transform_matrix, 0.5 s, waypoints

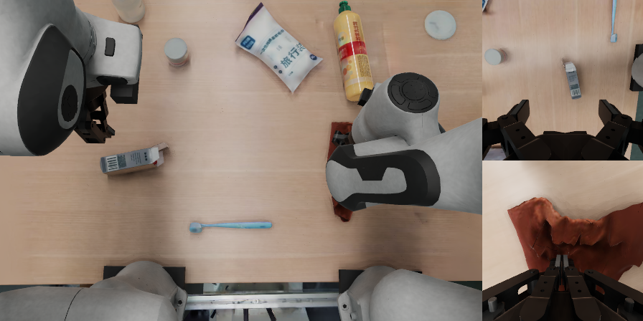R 302 -197 38, -8 -1 -100, -36 -93 4, 1. L 323 248 311, -1 1 -100, -100 1 1, 85. Camera 124 38 905, 19 1 -98, 2 -100 -1
right matrix: 0.931 -0.355 -0.078 0.302 -0.357 -0.934 -0.011 -0.197 -0.069 0.038 -0.997 0.038; gripper: 0.001
left matrix: -0.008 -1.000 -0.013 0.323 -1.000 0.007 0.013 0.248 -0.013 0.013 -1.000 0.311; gripper: 0.085

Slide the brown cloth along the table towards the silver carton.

right matrix: 0.932 -0.361 -0.021 0.301 -0.361 -0.932 -0.006 -0.139 -0.017 0.013 -1.000 0.047; gripper: 0.000
left matrix: 0.008 -1.000 -0.014 0.323 -0.999 -0.009 0.034 0.249 -0.034 0.013 -0.999 0.299; gripper: 0.053
